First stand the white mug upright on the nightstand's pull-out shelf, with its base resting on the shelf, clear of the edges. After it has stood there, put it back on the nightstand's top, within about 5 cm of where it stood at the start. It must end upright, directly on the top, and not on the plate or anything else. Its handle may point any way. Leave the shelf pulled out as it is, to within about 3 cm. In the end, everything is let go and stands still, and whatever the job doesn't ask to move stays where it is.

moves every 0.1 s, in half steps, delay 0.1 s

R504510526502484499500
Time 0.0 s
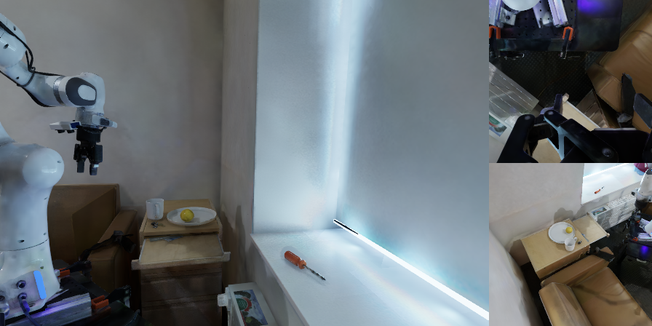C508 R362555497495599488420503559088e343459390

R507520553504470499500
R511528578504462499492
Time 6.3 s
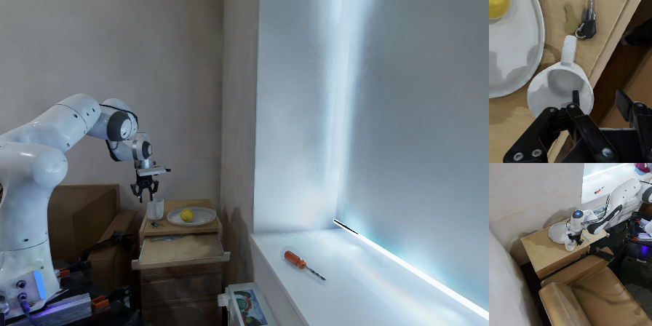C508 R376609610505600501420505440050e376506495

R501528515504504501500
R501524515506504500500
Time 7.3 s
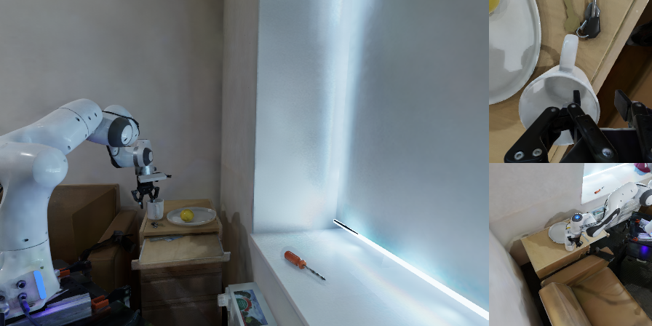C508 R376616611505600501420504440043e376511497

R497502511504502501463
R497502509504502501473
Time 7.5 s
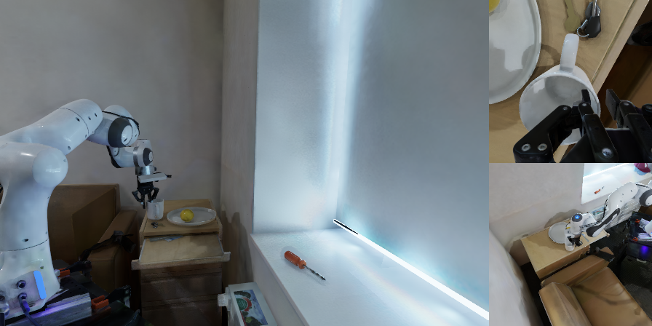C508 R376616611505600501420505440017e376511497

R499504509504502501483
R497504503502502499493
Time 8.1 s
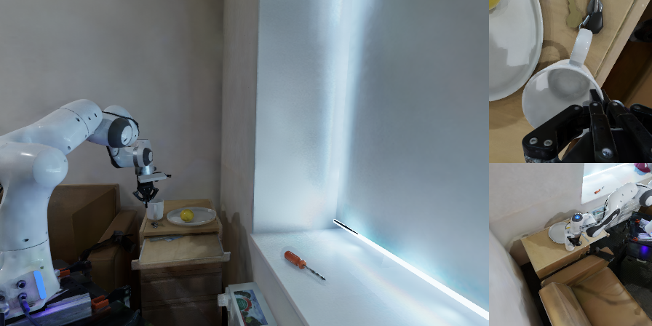C508 R376616612505600503420506440006e376511497

R500504500
R500504500
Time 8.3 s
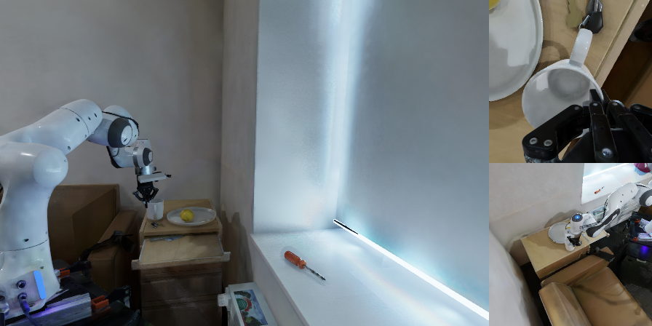C508 R376616613505600503420506441006e376511497

R499504498
R499504498
R499504498
R499504498
R499504498
R499504498
R499504498
R499504498
R499504498
R499484498
R499462498
R513434481
R526406462
R543408438
R556420412
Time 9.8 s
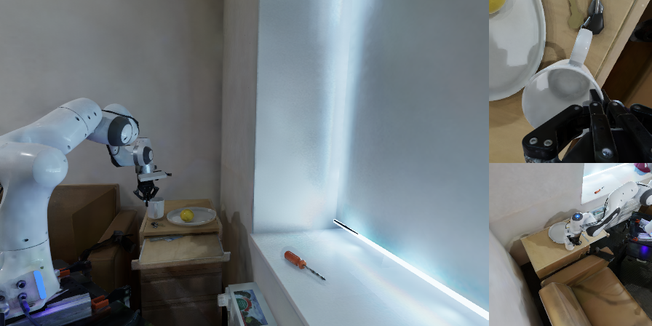C508 R378611612506600504419507441006e377507496

R560440394
R542454404
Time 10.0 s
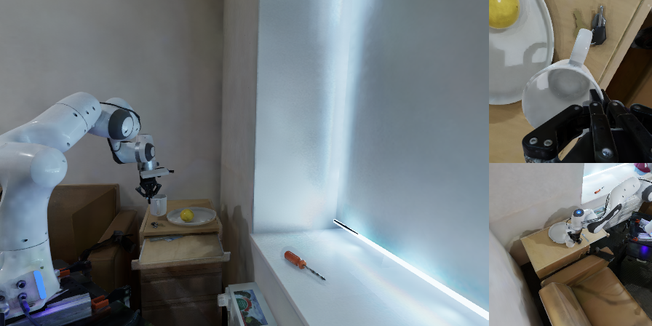C508 R384609608506600504419507443006e379501493

R537460402
R533460401499494503495
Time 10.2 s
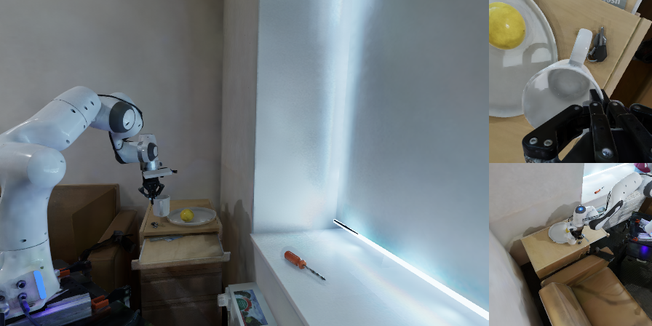C508 R388609602506600503418507443006e382497490

R537460395499494504495
R530458410499494503495
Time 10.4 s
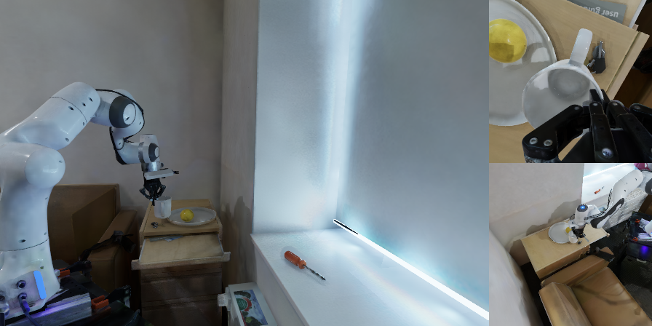C508 R390609599506600503418507443006e383494488

R533456407499494503495
R534456405499494503495
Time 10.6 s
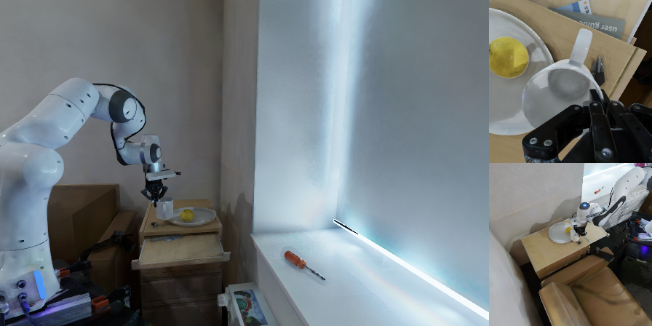C508 R394609594506600503418507443006e385490485

R538458397499494504495
R528458413499494504495
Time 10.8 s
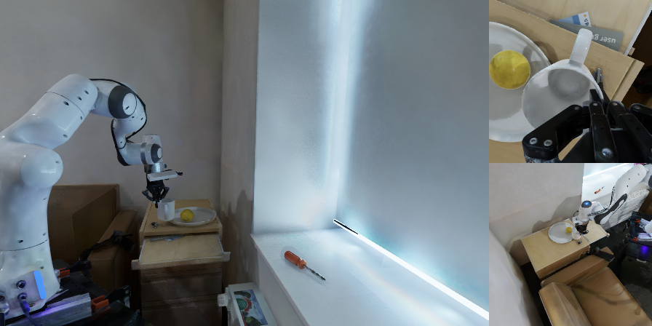C508 R398609587507600503418507443006e386486482

R532458412499496504495
R532458410499496504495
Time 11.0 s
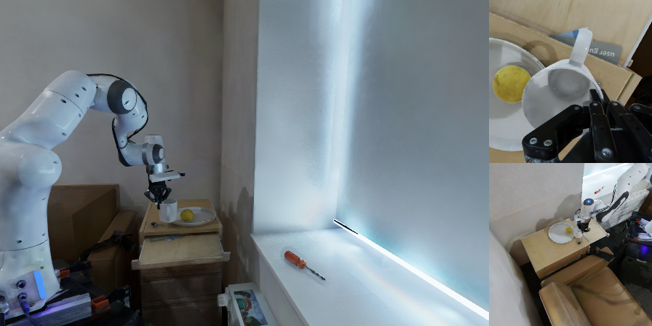C508 R402609582507600503418507443006e388483479

R535460402499494504495
R526460418501494504495
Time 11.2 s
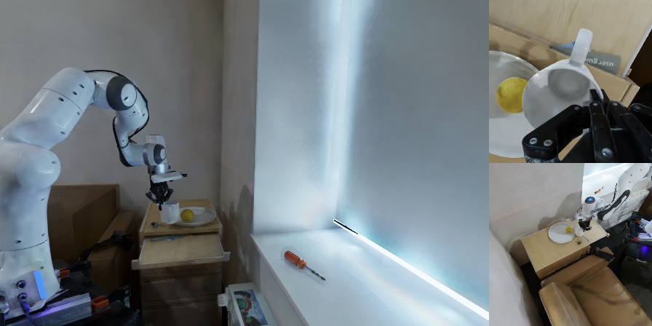C508 R405609577506600503418507443006e389480476

R527460415501494504495
R530458412
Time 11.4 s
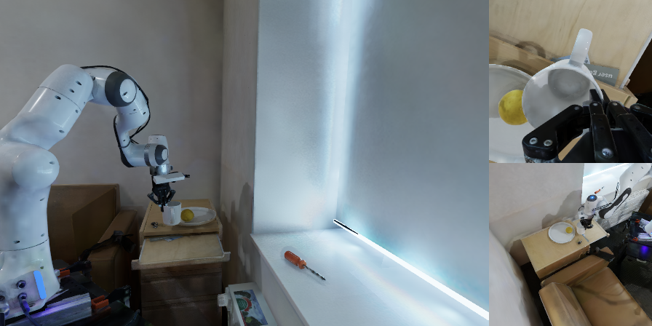C508 R408609574506600503418507443006e390479474

R534460405
R526460420
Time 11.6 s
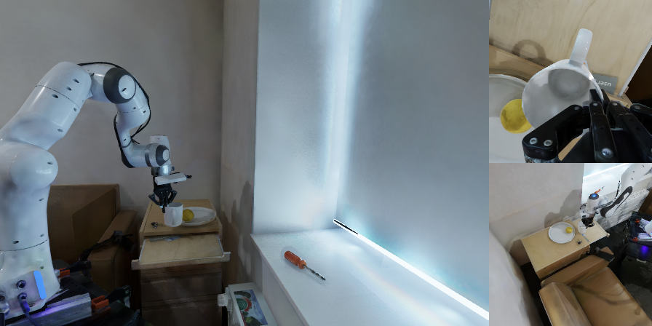C508 R412609568506600503418506442006e391476471

R528462417
R529464415
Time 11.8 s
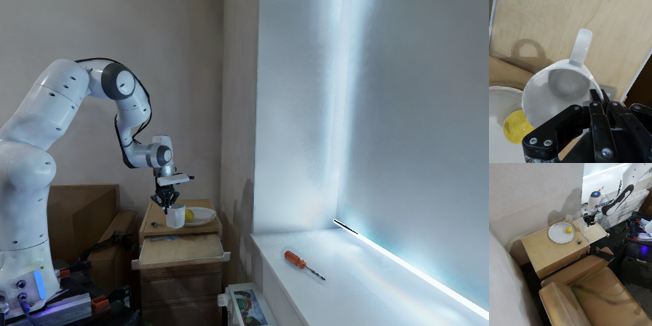C508 R415608563506600503418506443006e391474468

R535466408
R526466424
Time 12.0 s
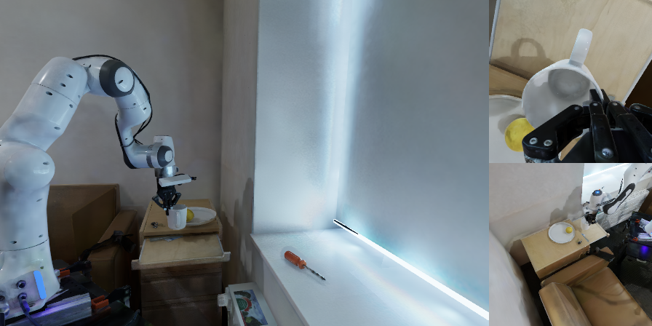C508 R418609558505600503418506442006e392472466

R522490432
R516512438
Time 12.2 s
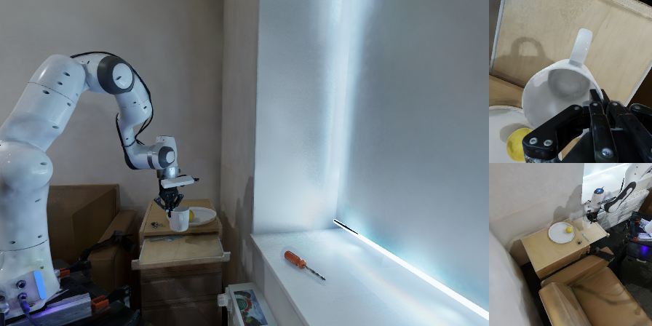C508 R421609554505600503418506442006e393471464

R515530443
R512522454
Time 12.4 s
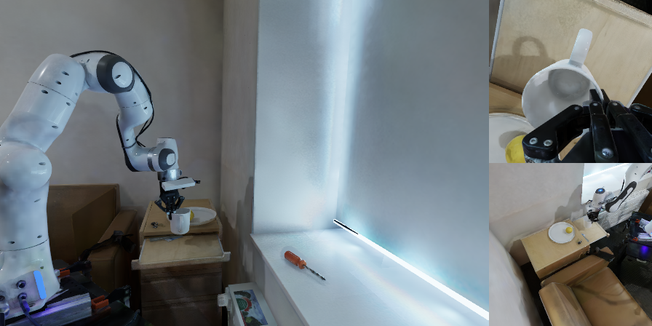C508 R423612549505600503418506443006e394471463

R509524470
R505524484
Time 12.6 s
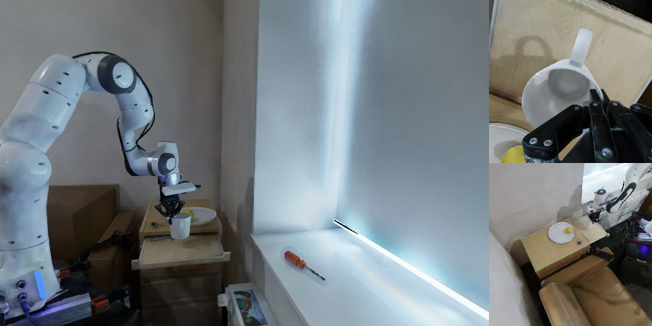C508 R423616547504600503418505443006e395472464

R502522493499494498495
R501520496
